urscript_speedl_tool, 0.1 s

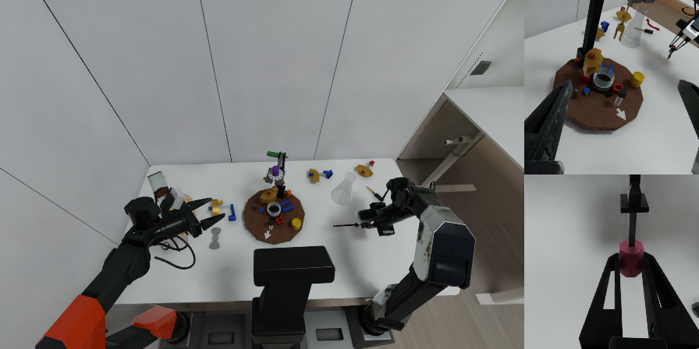R 367 764 362, -22 96 18, -7 -20 98, 16. L -149 562 321, 81 22 55, 59 -27 -76, 80. Camera 831, -2 79 62, 100 2 0

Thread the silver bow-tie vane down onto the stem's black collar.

speedl(in_tool([0.130, -0.024, -0.017, -0.32, 0.23, 0.29]), a=5) # right
rq_move(255) # right
speedl(in_tool([-0.055, -0.030, -0.001, 0.22, -0.24, -0.38]), a=5) # left
rq_move(48) # left
